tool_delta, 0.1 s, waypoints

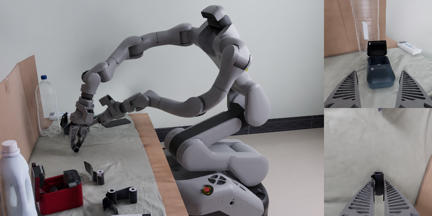R -417 796 1656, -27 95 -15, -84 -31 -45, 26. L -410 785 1898, -86 46 22, 25 1 97, 119. Base. Camera 840, 0 34 94, 100 0 0

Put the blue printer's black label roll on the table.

R501494512500500500474 L508472440498498499501 B500500500
